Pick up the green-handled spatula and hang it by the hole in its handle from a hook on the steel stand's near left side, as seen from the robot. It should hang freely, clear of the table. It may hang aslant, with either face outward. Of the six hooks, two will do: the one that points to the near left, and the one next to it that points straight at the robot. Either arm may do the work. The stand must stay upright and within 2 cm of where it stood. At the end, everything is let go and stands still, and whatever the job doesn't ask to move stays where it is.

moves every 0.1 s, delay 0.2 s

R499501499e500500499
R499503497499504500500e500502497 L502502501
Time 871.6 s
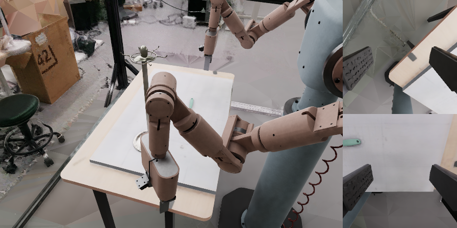C538 R550657550497600501528500596083e599624557 L490658353495600501458497591081e540627362

R497505494498508500500e499503495 L502502501
R495508490498511499500e498504493 L502501501
R493510487497513499500e497504490
R492511485496515499500e497506488
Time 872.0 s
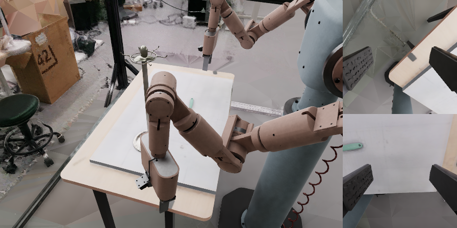C538 R548657549496600500534502594083e599625556 L490658353495600501458497591081e540626362

R491513483496518499500e497506487
R489514480496520499500e497506486
R489515478496521498500e497506485
R489516477496522498500e497506484
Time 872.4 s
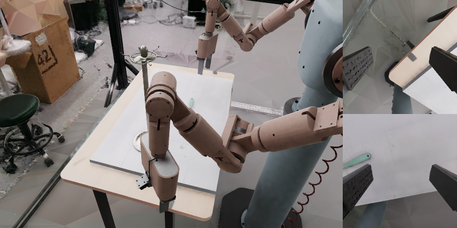C538 R544661543495600496556506582083e597626552 L490658353495600501458497591081e540627362

R489517476496523498500e497507482
R490517474495523497500e497507481
R490517473495523497500e497506481
R490516473496524497500e497506482
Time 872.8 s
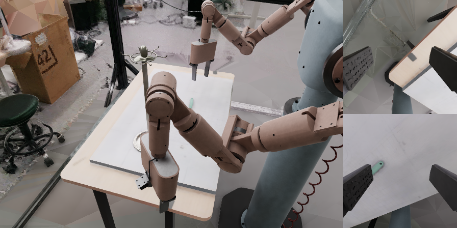C538 R538667534495600492581509558083e596628545 L490658353495600501458497591081e540627362

R491516474496523497500e497505482
R492516474496521496500e497505482
R493515475496521496500e497504483
R494514476497520496500e498504484
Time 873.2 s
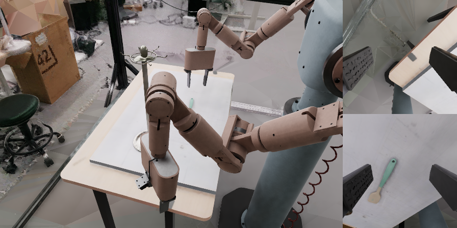C538 R533673524495599488596508526083e594630539 L490658353495600501458497591081e540627362

R495513478497518496500e499503485
R496511480498515497500e499503486
R497510482498513497500e500503488
R499508485498511497500e500502490
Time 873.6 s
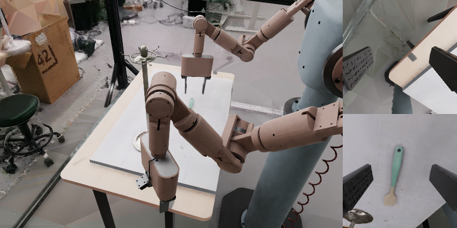C538 R530678514495599485600504495083e593631532 L490658353495600501458497591081e540627362

R500506489499508498500e501502493
R500505493499504499500e501502495
R501503496e501502497
R502502498
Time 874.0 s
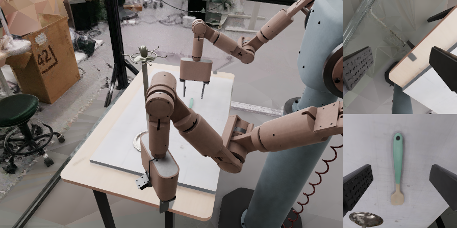C538 R529680510496599484599502484083e593632530 L490658353495600501458497591081e540627362

R502502499
R503502499
R502502499
hold
hold
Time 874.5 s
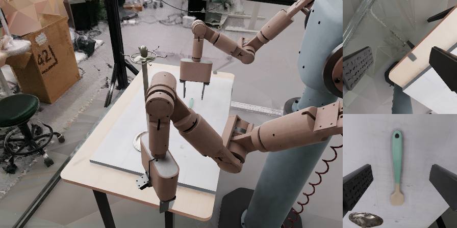C538 R529681510496598483599501484083e593632529 L490658353495600501458497591081e540627362

hold
R499509501e502503496
R496525502500501500500e505507489
R496529501e506508487
R499517499e503504492
R500504499
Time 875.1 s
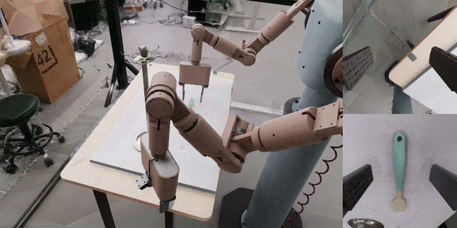C538 R528687510496599483598501483083e594633527 L490658353495600501458497591081e540627362

hold
hold
hold
R500501500500500500460
R500502501500500500460
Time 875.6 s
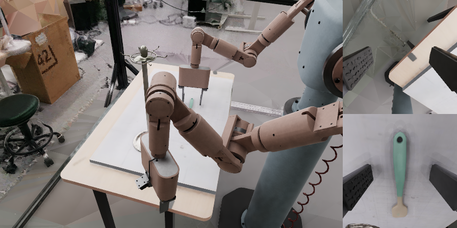C538 R527689510496598483598501482083e595634525 L490658353495600501458497591081e540627362

R500503501500500500474
R500503500500500500487
R500503500500500500494
R500503500
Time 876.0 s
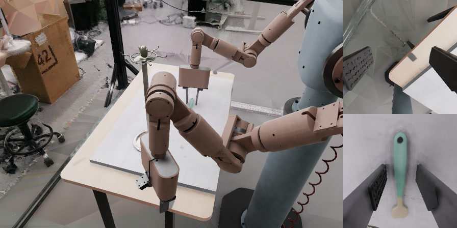C538 R527690510496598483598501482040e595635525 L490658353495600501458497591081e540627362

R501503500
R501502500
R500503500
R500500500
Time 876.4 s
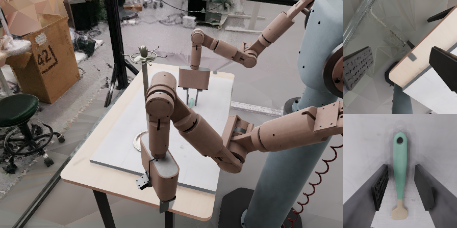C538 R527691510496598483598501482037e595635525 L490658353495600501458497591081e540627362

R500500500
R500500500
R501499500
hold
R500500500500500500464
R500500500500500500464
R500500500500500500484
R500500500500500500484
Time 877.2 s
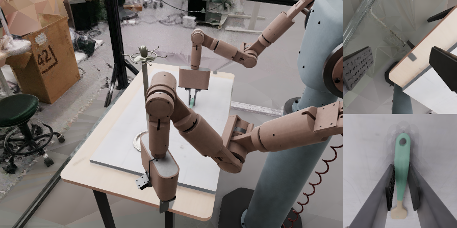C538 R528691510496598483598501482018e595635525 L490658353495600501458497591081e540627362

R500500500500500500484
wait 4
R500493499502496500490
R500487499503493499490
R499477495505488499490
R497469491507484500490
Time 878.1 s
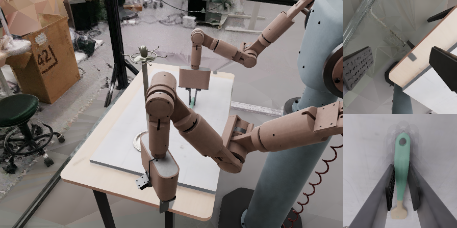C538 R528690510497599484599500486018e594634525 L490658353495600501458497591081e540627362

R495466486508483501490
R495467484508484501490
R495466481508483502490
R495466480507483502490
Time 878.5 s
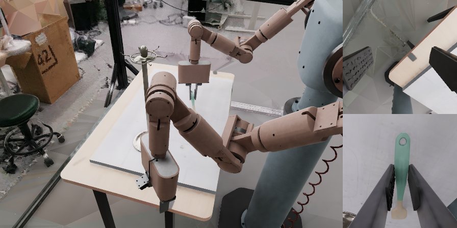C538 R528678506500600494600500508018e588627524 L490658353495600501458497591081e540627362

R495466479507483502490
R495466478507483503490
R494466476507483503490
R494466475507483503490
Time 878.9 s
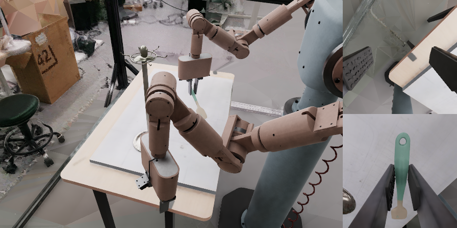C538 R526665498498600504595500532018e581619519 L490658353495600501458497591081e540627362

R494465474507483504490
R494466474507483505490
R494466473506482506490e487473491
R494466473506483505490e487471492
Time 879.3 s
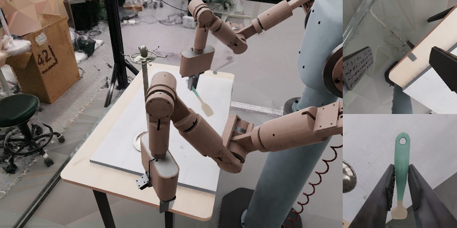C538 R524651488491599513584500555018e575610513 L490658353495600501458497591081e540627362

R493465474506483506490
R493466473505483506490
R494466473505483506490
R494466473505483507490e491469492
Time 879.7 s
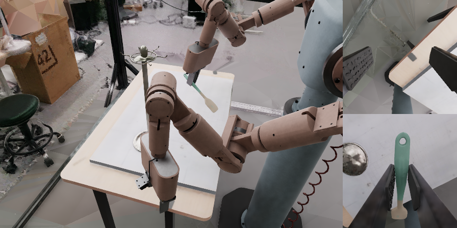C538 R521638477480596518568500574018e570599508 L490658353495600501458497591081e540627362

R493466473504483507490e492468496
R492465475504482507490
R492466474504483508490
R492466473503483508490
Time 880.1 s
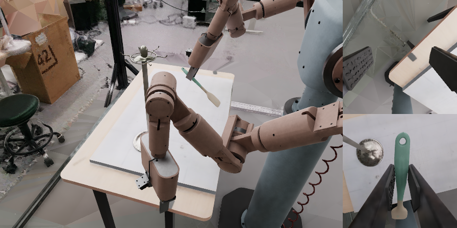C538 R519624467467593518547500588018e567588504 L490658353495600501458497591081e540627362

R492466473502483507490e496471498
R492466474502484508490e496469501
R491465475502483508490
R491465475501483508490
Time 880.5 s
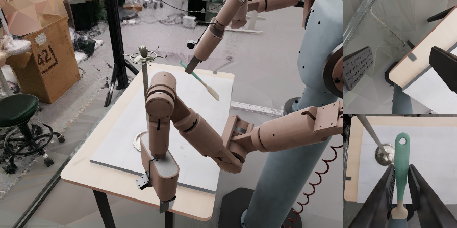C538 R516611456454588511523500597018e566578502 L490658353495600501458497591081e540627362

R491466474500483508490
R490466474499483508490
R492473480499487506490e499478508
R494480485499491505490e499479509
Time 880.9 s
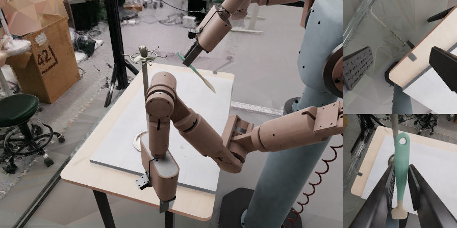C538 R512597445443582499498499600018e565569502 L490658353495600501458497591081e540627362

R496489494500496503490
R499497500
hold
hold
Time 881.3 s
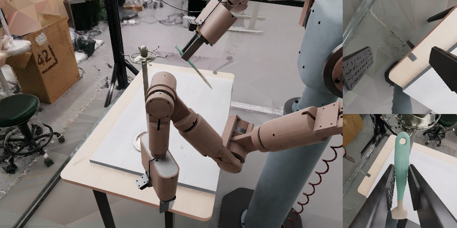C538 R510590439439578491486500599018e565564504 L490658353495600501458497591081e540627362

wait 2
R496505502e500503502
R488514505e499510507
R487517506e499512508
R493510505e499507505
R498503502
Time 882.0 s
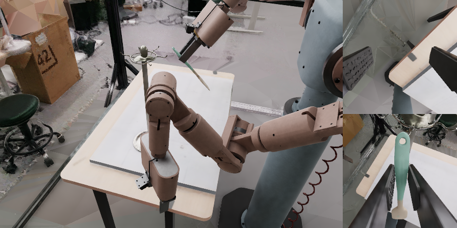C538 R507593440439578491486500599018e565565505 L490658353495600501458497591081e540627362

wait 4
R499501500
R498502500
R498502500
R498502500e500492506
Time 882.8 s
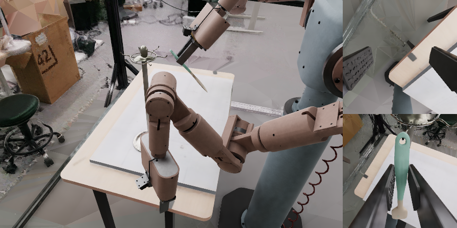C538 R506595441439579491486500599018e564567507 L490658353495600501458497591081e540627362

Re500490507
hold
hold
hold
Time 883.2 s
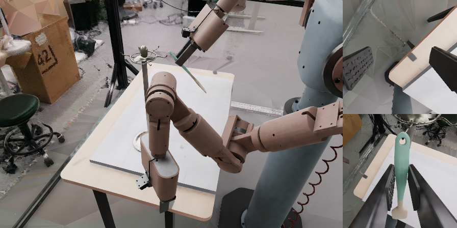C538 R505596441439579492486500599018e564565508 L490658353495600501458497591081e540627362

hold
R499500500
R498501500
R498501500
R498501500
R498501500e500492504
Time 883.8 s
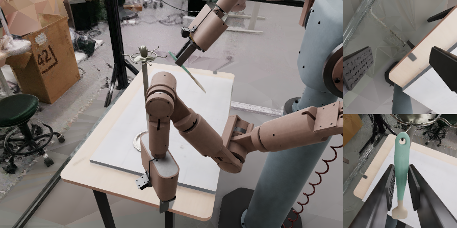C538 R505596441439579492487500599018e564565508 L490658353495600501458497591081e540627362

Re500492504
hold
hold
hold
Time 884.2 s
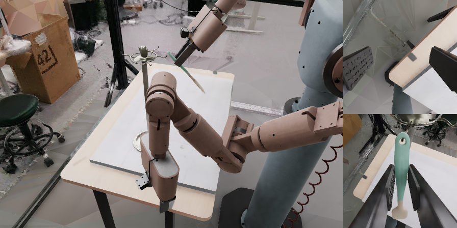C538 R504596441439579492486500599018e564563509 L490658353495600501458497591081e540627362

R499500500
R499501500
R498502500
R498502500
R498502500e500494504
R499502500e500492505
R498501501
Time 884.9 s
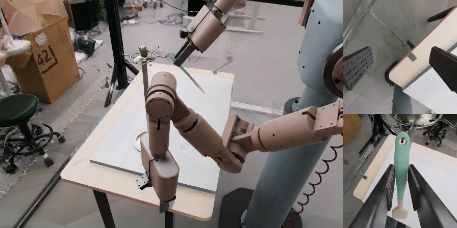C538 R504597441439579492486500599018e565563509 L490658353495600501458497591081e540627362

R498501500
R498501499
R498501499
R498501500
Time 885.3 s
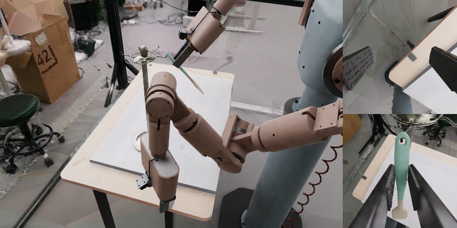C538 R503598441439579492487500599018e565562510 L490658353495600501458497591081e540627362

R498502500e500494503
R498502500e501493504
R498501500
R498501500
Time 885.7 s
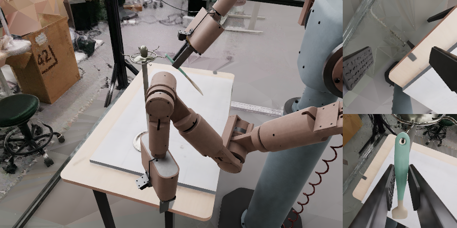C538 R502598441439579492486500599018e565561511 L490658353495600501458497591081e540627362

R498501500
hold
hold
hold
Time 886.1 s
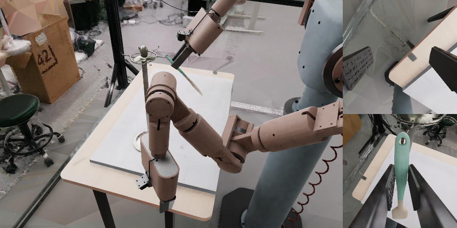C538 R502599441439579492486500599018e565560511 L490658353495600501458497591081e540627362

hold
R498502499500501505490
R497503499499502509490
R498503499499501510490
R497503500500501508490
R497503500500501507490
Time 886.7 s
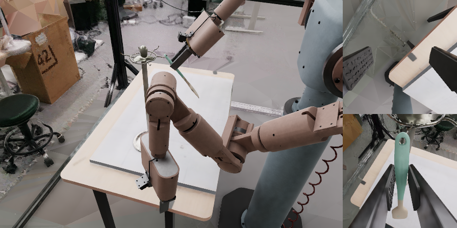C538 R501599441431572492489500599018e565562512 L490658353495600501458497591081e540627362

R497502500499501507490
R498502499499501507490
R498502500500502506490e500498502
R498502500500501506490e500497501
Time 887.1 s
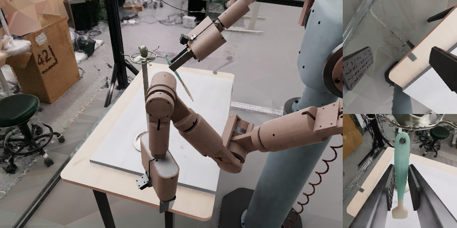C538 R500600441425565493490500600018e565564514 L490658353495600501458497591081e540627362

R498501500500501506490
R499500500500500504490
R499501499500500503490
R498501500500501505490
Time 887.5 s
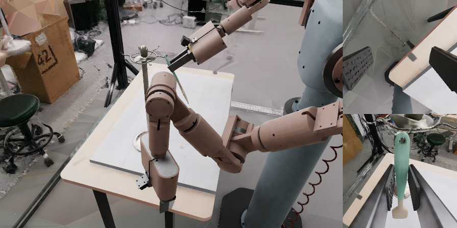C538 R499601441420559494492500600018e565565514 L490658353495600501458497591081e540627362

R498501500500501506490
R498501499500501505490
R498501499500501505490
R498501499500501506490
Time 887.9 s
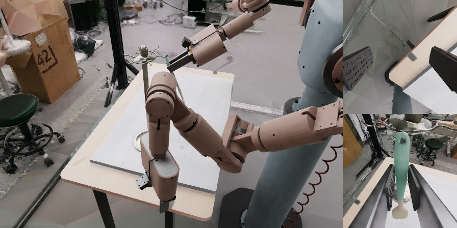C538 R498601441416553495494499600018e565566514 L490658353495600501458497591081e540627362

R498502499500501505490
hold
hold
hold
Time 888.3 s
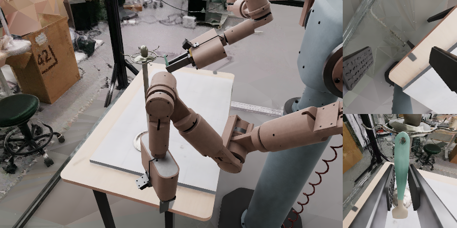C538 R497601441412547496495499600018e565568513 L490658353495600501458497591081e540627362

hold
R500500500500500500540
R500500500500500500540
R500500500500500500525
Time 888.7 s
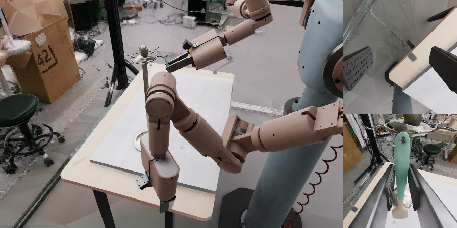C538 R497601441412547496495499600025e565568513 L490658353495600501458497591081e540627362

hold
hold
hold
hold
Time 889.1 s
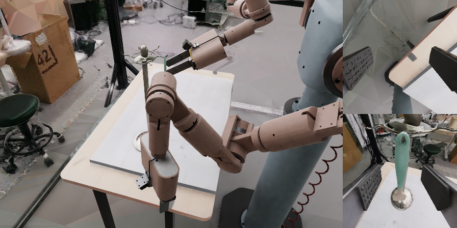C538 R497601441412547496495499600057e565568513 L490658353495600501458497591081e540627362

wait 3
R508493502
R517487503
R526479507
R531474512
R529474516
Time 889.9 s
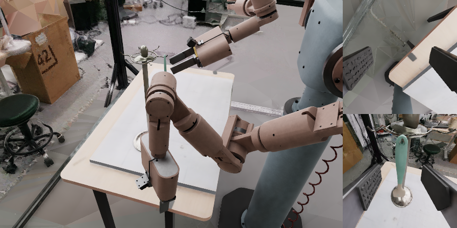C538 R502598441412547496495499600057e565566513 L490658353495600501458497591081e540627362

R525478517
R514487511e502481508
R503495503e502487504
R499498501
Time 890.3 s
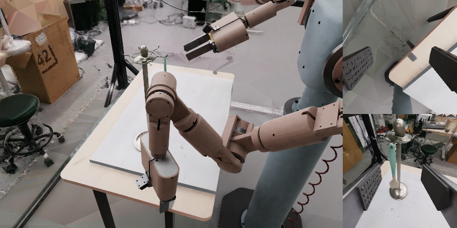C538 R513589447412547496495499600057e565559516 L490658353495600501458497591081e540627362

hold
hold
hold
hold
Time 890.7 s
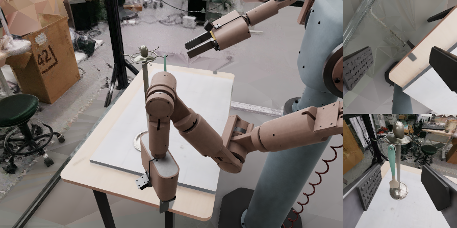C538 R514588447412547496495499600057e565556517 L490658353495600501458497591081e540627362

hold
hold
hold
hold
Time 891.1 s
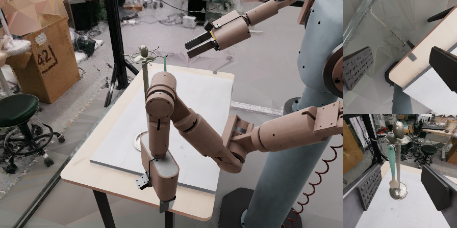C538 R514588447412547496495499600057e565556517 L490658353495600501458497591081e540627362

hold
hold
hold
hold
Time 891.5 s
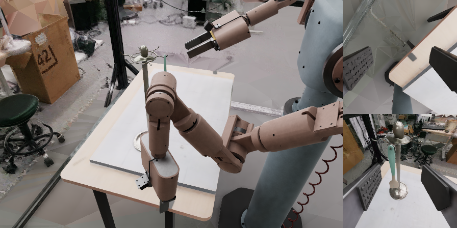C538 R514588447412547496495499600057e565556517 L490658353495600501458497591081e540627362

hold
hold
hold
hold
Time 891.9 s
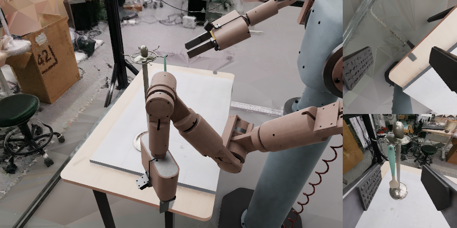C538 R514588447412547496495499600057e565556517 L490658353495600501458497591081e540627362

done
